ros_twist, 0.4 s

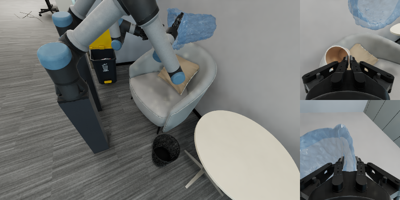R 675 -115 1069, 67 53 52, -23 -52 82, 32. L 627 162 860, 92 -27 -30, -37 -86 -35, 5. Camera 161 -823 1242, 33 59 -74, 92 -38 11

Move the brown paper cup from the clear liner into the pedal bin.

right_twist: {linear: {x: 0.000, y: 0.000, z: 0.000}, angular: {x: 0.00, y: 0.00, z: 0.00}}
right_gripper: {position: 0.000}
left_twist: {linear: {x: -0.009, y: 0.260, z: -0.134}, angular: {x: 0.06, y: 0.34, z: 0.34}}
left_gripper: {position: 0.000}
